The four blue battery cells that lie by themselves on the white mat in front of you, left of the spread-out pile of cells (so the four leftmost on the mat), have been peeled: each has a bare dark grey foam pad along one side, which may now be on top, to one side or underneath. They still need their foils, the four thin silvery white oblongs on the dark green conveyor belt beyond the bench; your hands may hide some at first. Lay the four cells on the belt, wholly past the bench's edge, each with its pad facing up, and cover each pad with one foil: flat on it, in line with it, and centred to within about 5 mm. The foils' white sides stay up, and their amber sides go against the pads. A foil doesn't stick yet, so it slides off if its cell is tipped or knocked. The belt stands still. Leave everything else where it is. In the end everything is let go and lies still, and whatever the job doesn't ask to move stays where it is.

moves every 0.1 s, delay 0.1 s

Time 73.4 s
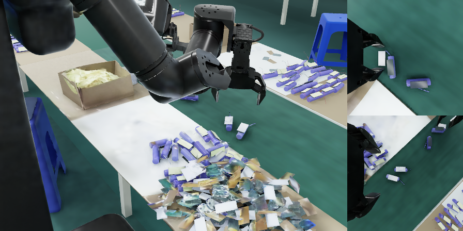C530 R546639498503599515598500482108e502584431 L492663584500600500471500404064e424575560

L500506497
L500503497
L501502497500499500476
L501501498500499500476
L500502498500500500484
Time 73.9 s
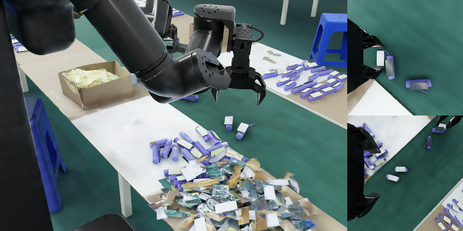C530 R546639498503599515598500482108e502584431 L492664583500600500471500404052e425575559

L498503499499500500494
L498502499499500500494
L498503498500500500494
L498502498500500500504
L498501498
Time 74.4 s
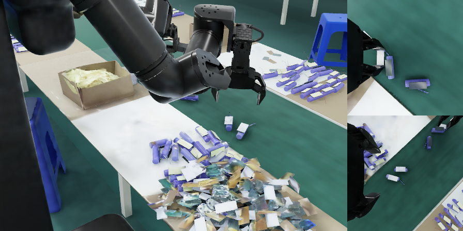C530 R546639498503599515598500482108e502584431 L492664583500600500471500404047e425575559

L498501498
L499501499
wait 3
L499488499500499500500
L500476499500498500500
L509478492500498500500
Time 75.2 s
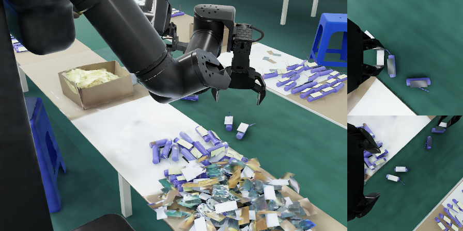C530 R546639498503599515598500482108e502584431 L491662583499600500473499404047e424575560

L515486487500497499500
L516491484
L512493488500498499500
L511493491
L508495495
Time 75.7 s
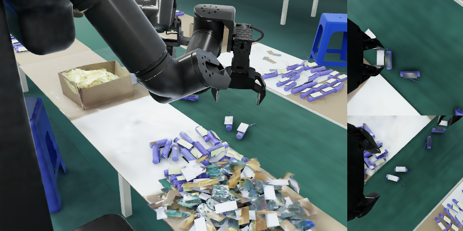C530 R546639498503599515598500482108e502584431 L495656577499600499477499403047e427574559

L506499498501498499500
L505502498
L505504495500498500500
L505504495
L505504495500498500500
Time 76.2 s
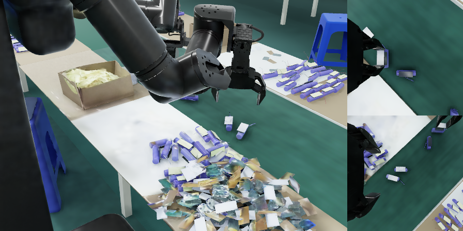C530 R546639498503599515598500482108e502584431 L498657575500600500480500402047e430574556

L505503496
L503501498
hold
hold
hold
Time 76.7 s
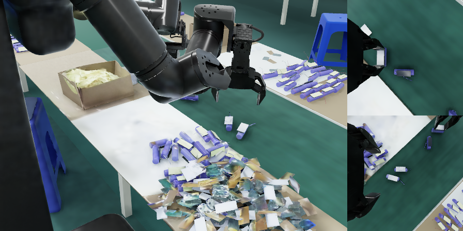C530 R546639498503599515598500482108e502584431 L499658574499600500482499402047e432575554

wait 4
L500500500500500499517
L500500500500500499517
L499500501500500500512
hold
hold
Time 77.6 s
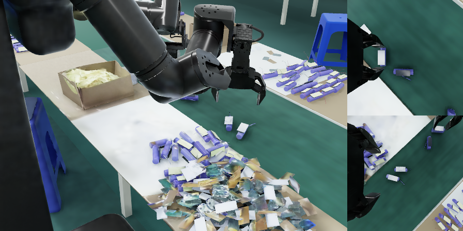C530 R546639498503599515598500482108e502584431 L499658573500600499481499402062e431575554

hold
hold
L500497500500507499500
L500494501500513498500
L497495508500516498500
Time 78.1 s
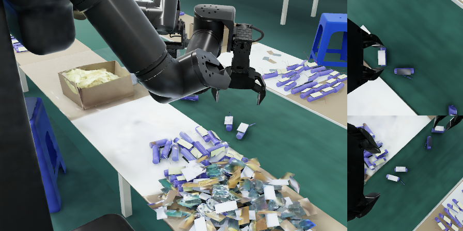C530 R546639498503599515598500482108e502584431 L499657573501600499475499403062e429575556

L494496512500517498500
L489499520500516498494
L488501524499517497494
L486502526499517498491
L486503525499516499494
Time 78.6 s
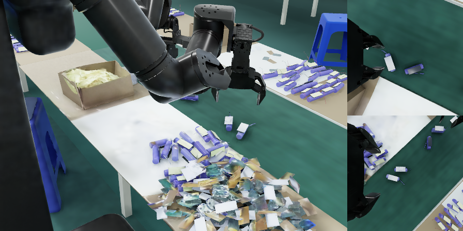C530 R546639498503599515598500482108e502584431 L495656582506600497446500416057e419571566

L487503525499516498493
L485503527499515498495
L490502517499508500500
L492501514499507500495
L494501513498510499495
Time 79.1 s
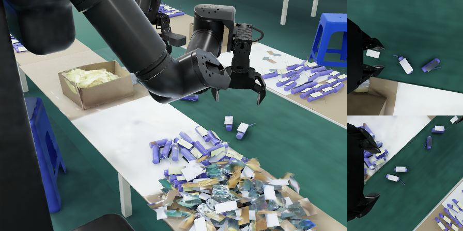C530 R546639498503599515598500482108e502584431 L490658593507599492427500432048e412567573

L490502519499509500500
L494501511500505500500
L496500508500503500495
L496501507499505499500
L495501510500505499500
